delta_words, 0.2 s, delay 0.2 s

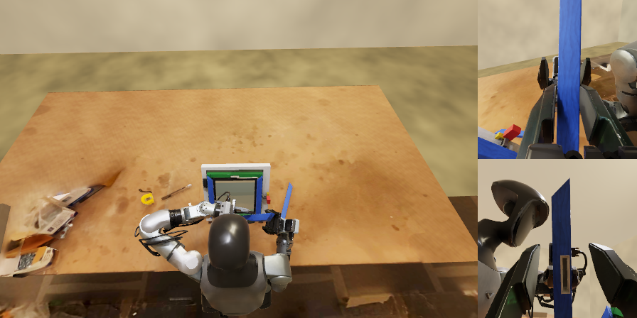R 93 727 228, -54 -84 -3, 18 -15 97, 49. L 49 740 236, 98 -4 -19, -19 16 -97, 22. Camera 1034, 0 84 55, 100 0 0

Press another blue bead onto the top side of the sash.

R right 36 down 32 away 41 tipnear 18 cw 11 tipright 8 open 1 L down 1 away 4 tipaway 1 ccw 1 tipleft 1 close 22
